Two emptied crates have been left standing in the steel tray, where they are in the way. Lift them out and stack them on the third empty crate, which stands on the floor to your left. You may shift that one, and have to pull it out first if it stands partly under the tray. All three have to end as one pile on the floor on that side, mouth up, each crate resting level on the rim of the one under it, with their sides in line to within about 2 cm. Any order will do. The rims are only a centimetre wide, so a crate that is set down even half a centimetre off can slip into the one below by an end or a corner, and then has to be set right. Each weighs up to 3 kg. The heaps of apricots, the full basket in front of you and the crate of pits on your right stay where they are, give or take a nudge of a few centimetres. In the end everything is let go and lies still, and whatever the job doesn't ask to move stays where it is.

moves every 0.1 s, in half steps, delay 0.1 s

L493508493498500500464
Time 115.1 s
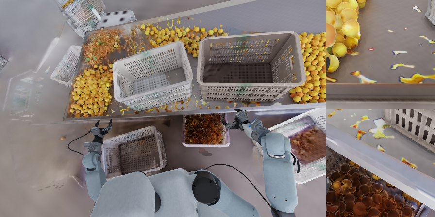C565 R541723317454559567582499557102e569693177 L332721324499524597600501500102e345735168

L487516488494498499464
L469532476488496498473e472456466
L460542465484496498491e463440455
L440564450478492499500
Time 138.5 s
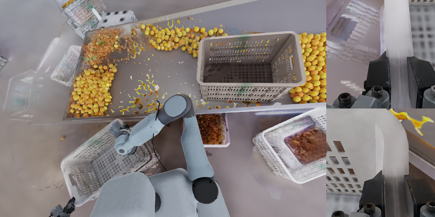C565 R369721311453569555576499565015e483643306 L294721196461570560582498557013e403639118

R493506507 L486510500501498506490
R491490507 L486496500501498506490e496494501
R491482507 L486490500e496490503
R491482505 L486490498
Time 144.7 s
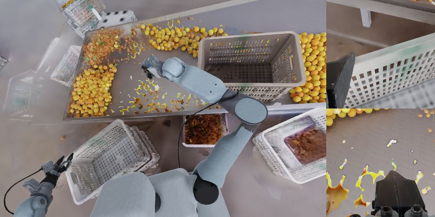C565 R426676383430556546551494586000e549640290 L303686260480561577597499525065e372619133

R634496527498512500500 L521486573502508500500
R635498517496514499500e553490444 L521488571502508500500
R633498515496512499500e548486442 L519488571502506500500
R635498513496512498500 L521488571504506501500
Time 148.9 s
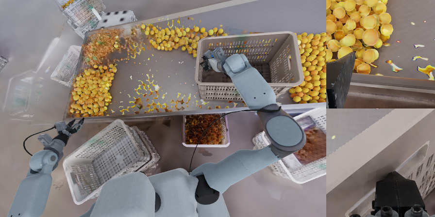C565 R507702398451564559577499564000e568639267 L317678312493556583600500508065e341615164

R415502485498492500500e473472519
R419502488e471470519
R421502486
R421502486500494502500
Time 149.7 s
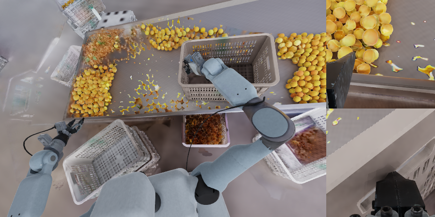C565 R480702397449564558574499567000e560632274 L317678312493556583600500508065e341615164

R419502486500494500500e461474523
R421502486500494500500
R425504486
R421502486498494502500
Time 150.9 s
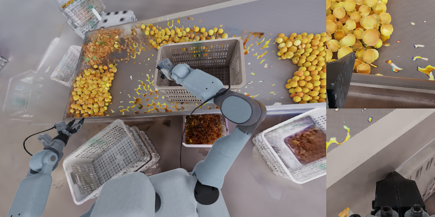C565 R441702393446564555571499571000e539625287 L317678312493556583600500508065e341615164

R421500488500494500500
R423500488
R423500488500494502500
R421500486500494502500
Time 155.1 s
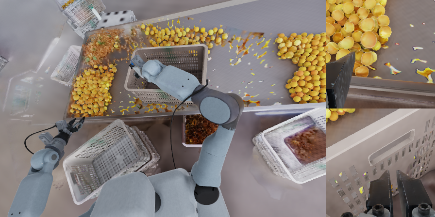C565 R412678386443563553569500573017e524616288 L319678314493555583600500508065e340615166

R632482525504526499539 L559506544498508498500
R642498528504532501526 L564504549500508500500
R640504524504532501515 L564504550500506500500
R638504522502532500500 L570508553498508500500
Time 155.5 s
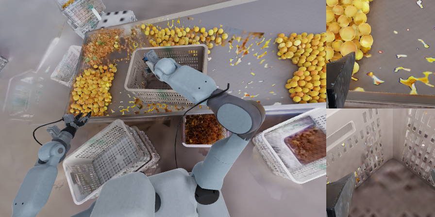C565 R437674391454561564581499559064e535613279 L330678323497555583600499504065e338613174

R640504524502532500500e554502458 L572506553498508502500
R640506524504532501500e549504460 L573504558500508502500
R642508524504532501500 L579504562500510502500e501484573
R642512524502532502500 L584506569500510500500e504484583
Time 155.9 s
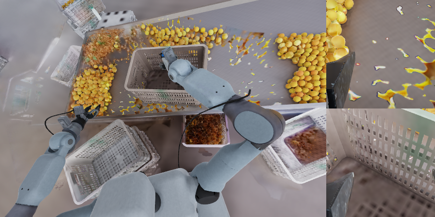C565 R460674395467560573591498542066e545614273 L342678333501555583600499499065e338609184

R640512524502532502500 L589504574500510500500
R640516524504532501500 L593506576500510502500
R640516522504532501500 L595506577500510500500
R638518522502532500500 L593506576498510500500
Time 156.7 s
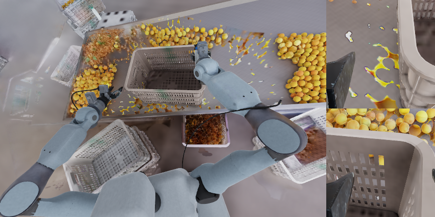C565 R512678404499556583600500501066e560622265 L379680363512556582599500486065e347603220

R552506507500512500500e514516498 L529502524
R532504504500506500500 L513500512
R516504502 L505500505
R510504499
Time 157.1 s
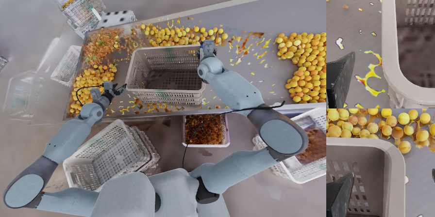C565 R519679405504555583600500495066e561624264 L384680367513555582599500485065e349604225

R510504499
R510504499
R508504499
R506504499
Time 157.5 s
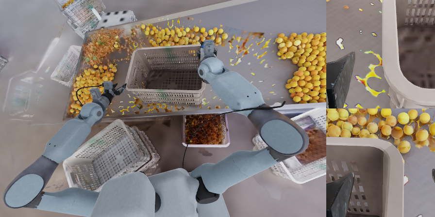C565 R520679405504555583600500495066e562625264 L384680367513555582599500485065e349604225

R504502501
hold
hold
hold
R501506504498500500480 L501508510496502501480
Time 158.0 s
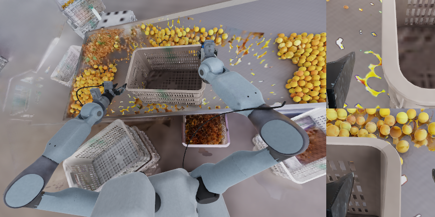C565 R521679405504555583600500495066e562625264 L384680367513555582599500485065e349603225

R501514508494500499480 L504516519492502501480
R500528516490498501485 L505530541486500502485
R499536524486496500500 L507540557479500503500
R503546525486496500500 L505546555481500504500e518530577
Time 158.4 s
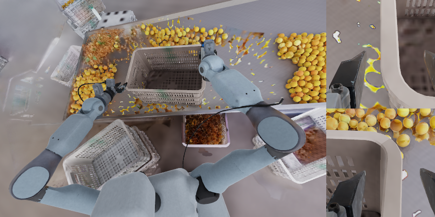C565 R521684407503560580600499496046e560624267 L385686372513563577599500484046e353605233

R501546522490498501500 L500546548486498502500e506536565
R500552512 L498552528492498499500
R498552504 L500552514
R496540499 L498540502
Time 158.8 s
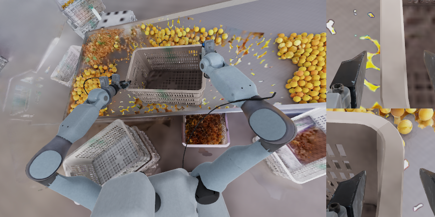C565 R521693411502564577600499497046e557625272 L386695379512569572599499484046e355610244

R498532498 L497532496
R498514500500498500460e494494503 L496516498500500502460
R498508500500498500460e494492501 L496508498500500502460e488508500
R498500500500500500465 L498504498500500500465e488508498
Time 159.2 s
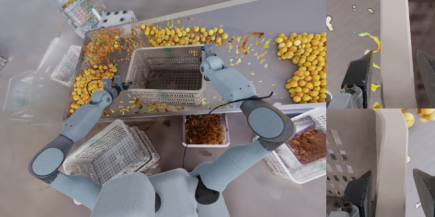C565 R521698411502565576600499498027e556626273 L386700380511569572599500484026e355612246

R500498500500500500483 L501502496498500498484
R500498500500500500483 L494502499500500500487
R500498500500500500483 L494502499500500502487
L494502499500500502487
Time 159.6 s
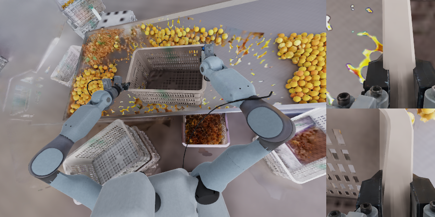C565 R521698411502565576600499498018e556625273 L386700379512569571599499484013e354613246

L494502499
L494502499
L494502499
L494502499
L496502499
L496502499
L496502499
L496502499
R498494502 L496498499
R498492502 L496494499
R498478502 L496484499
R500466502 L496472499
R499450504 L496454503
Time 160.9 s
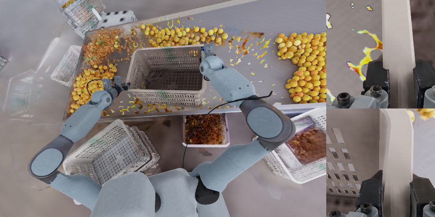C565 R521698410502566575600499498018e556625273 L386700378512570570599500483014e354612246

R499436510 L497440510
R500424514508502501490 L496432514506498499490
R500422516508502501490 L496430516506498499490
R500432514508500501490e487476488 L498440516506498499490
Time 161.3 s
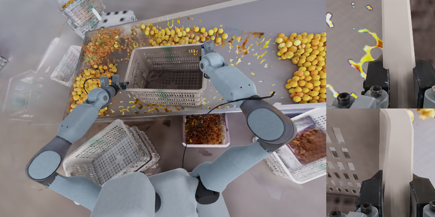C565 R521693409502568574600499498018e555623272 L386694377512571569599499484013e354610244

R502442514508500501490e487478490 L498448514506498499490
R502454512508502501490 L498462512506500499490
R500464512506502501490 L497470512506500501490
R500468512506502501490 L497474512506500501490
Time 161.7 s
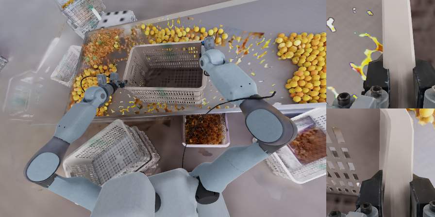C565 R521689409502567574600499498018e553620271 L386690377512571569599499484013e355609243

R500468512508500501490 L497474512506498501490
R498470512508500501490 L497474512506498499490
R498470512506500501490 L497474512506498499490
R500468512506500501490 L497476512
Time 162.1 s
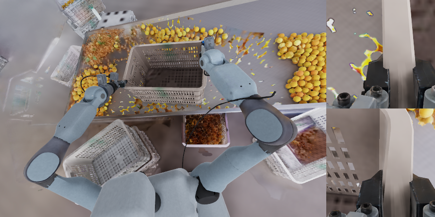C565 R521689409502567574600499498018e553620271 L386690378512571569599499484013e355609243

R500468512506500501490 L497476512
R499470510506502501490 L497476512
R499470510506502501490 L497476512
R498470512508500501490 L497476512
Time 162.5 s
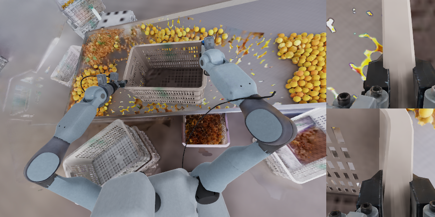C565 R521689409502567574600499498018e553620271 L386690378512571569599499484013e355609243

R499472510506500501490 L497476510
R499480508 L495480507
R499486504 L495484507
R499488504 L495486505
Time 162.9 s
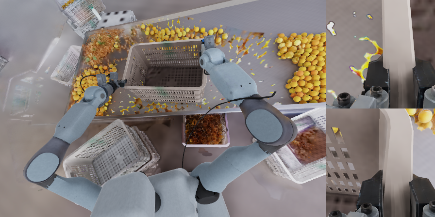C565 R521686410502566575600499498018e553620270 L386688378512570570599499484013e355609242

R499490504 L495486505
R499490504 L495486505
R496482503 L491480507
R492476503 L489474507
R481460504 L480458501
R473448505504498502490 L472446496504498501490
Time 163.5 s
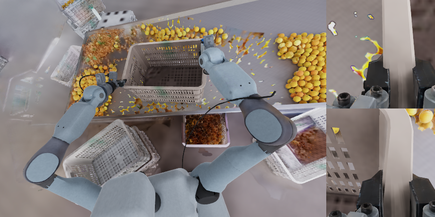C565 R520685410502566575600499498017e552619270 L385687378512571570599499484013e355608241

R457432505504494502490 L460432483504494501490
R449424504504492501490 L455424472504492501490
R437414502504490501490 L445416455504488501490
R432408499504488501490 L445412443502486500490e500464421
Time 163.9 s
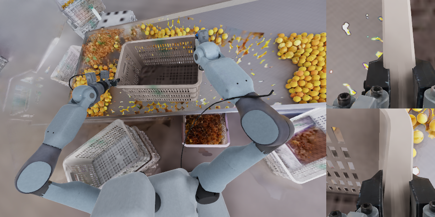C565 R512674410499566575600499503018e549615270 L378676373509570571599499488013e353605233

R426410497502486502490 L442414430502486500490e503462412
R422412496502486502490 L441418424504484502490
R414424493504486502490 L438432418504484502490
R413434489504486501490 L438442416502484500490
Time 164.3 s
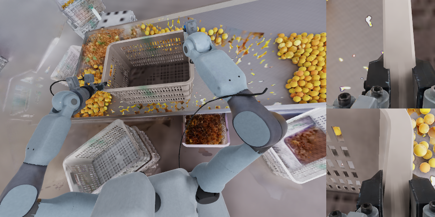C565 R496660409491566574599499513017e542610270 L367661358502570572600499498013e352599217

R407450484502486500490e460472497 L437458411500484500490
R406460482502486500490e460474497 L435468409502486500490e504490404
R400472477504486501490 L431480409502486502490e508494402
R397482473502486502490 L429490406502484502490
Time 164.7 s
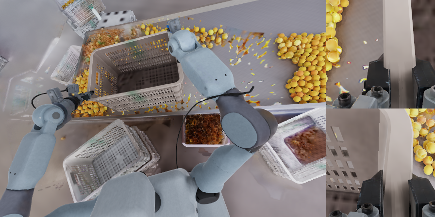C565 R477652405483566573597499523017e534605270 L354653341494570572600499509013e351598198

R393490472502486502490 L427496406500484500490
R391492472502484500490 L427500406500484500490
R389494470502484500490 L425498406500484502490
R389494470502486502490 L427496406499486504490e568486422
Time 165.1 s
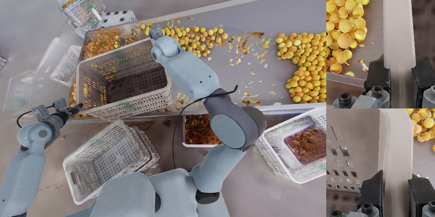C565 R455651399475566571594499534017e527603271 L340653322487570571598498520012e354598180

R387494470502486502490 L427496406499484504490e576486429
R385492469502486502490e465502520 L429498406502484502490
R387492468502486502490e467506524 L431498407502484502490
R387490466500486502490 L433496407500484502490e578492454
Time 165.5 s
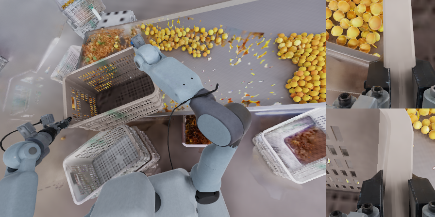C565 R432652392468566568590499543017e519601274 L326653303479570569595499530012e366597166

R397490457500486502490 L440494404500486502490e590488461
R403488451501488504490e476504511 L444492402502486502490
R415488441501490504490e493506511 L450494399502488500490
R422494432500490502490 L457496394500488500490e577506463
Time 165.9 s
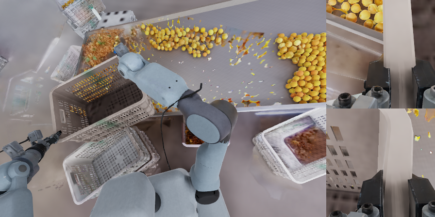C565 R414651384462566565586499551017e512601276 L316653287474570567593499538013e377597157

R433494421500490502490 L464496389500490502490e583506466
R442492416502492502490e506500497 L468494387502490502490
R447488413502494502490e516514516 L470494387502490500490
R447492411500492502490 L472494386502492500490e566520470
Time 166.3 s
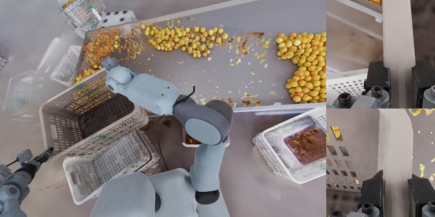C565 R399651366458566563582499557017e511602277 L307653262469570565590499544013e392600148

R447496409500492502490 L472494384502492502490
R447494409499492504490 L470492385502490502490
R447496409499492504490 L472492386502490502490e549522478
R447494409499492504490 L470488385502490502490e548514488
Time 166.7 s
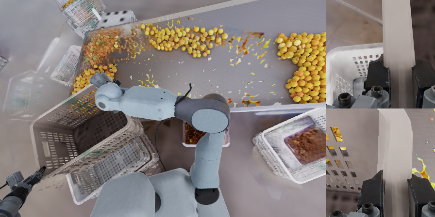C565 R389651350456566561580498560017e511608284 L303654242467570563588499548013e401605142

R445494406500492502490 L468488385502490502490
R445496406500492502490 L468488385502490502490
R447496411500492502490 L470488387502490502490e531508498
R449498413500492502490 L471488392502492502490e531498508
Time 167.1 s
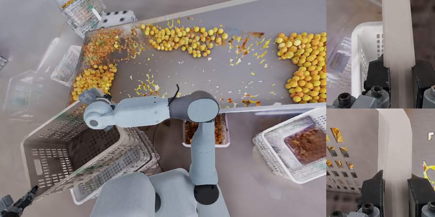C565 R377651330452565558577499564017e503618295 L297654217463570561585499553013e408610137

R459502426500492502490 L475492408502492502490
R466506437500494502490 L480496423502492502490
R477504457 L487496446e513494508
R482506467500496500490 L489496456e512488516
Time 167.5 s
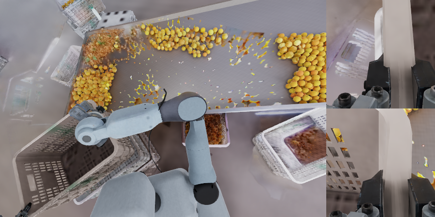C565 R369652316449565556574500567017e493621297 L293656200461570560583498556013e411611137

R494504483 L495494477
R499504494 L497496490
L498490498
L498490498e509490511
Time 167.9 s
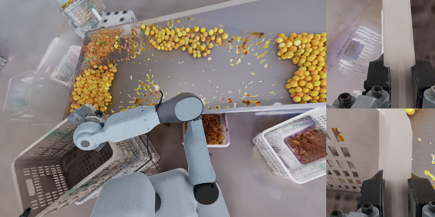C565 R367654312448565555573500568017e491622297 L292657196460570560582498557013e411610138

R504498502 L498488500e509490511
R504498502 L500488500
R503496504 L500488500
R503496504 L500488500
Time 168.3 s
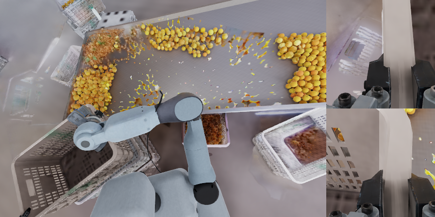C565 R367654312448565555573500569017e491622297 L292657195460570560582499557013e411609139

R503496504 L500490502
R503496504 L500490502
R505500505 L500492502
R505504505 L500498502498500500490
R506514503499502496490 L500510500
R506522503 L502520500497500496490
R506526503497500496490 L502526498497500496490e495480522
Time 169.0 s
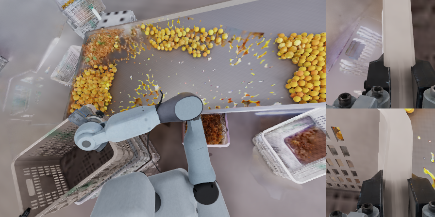C565 R367655312449566555573500568017e491623298 L292657196460570559582499557012e412608140

R506528503497500496490 L502528500495500493490e495478524
R506524503 L502526498497500496490
R506522503499502496490 L502524498
R504518502 L502522500e499494508
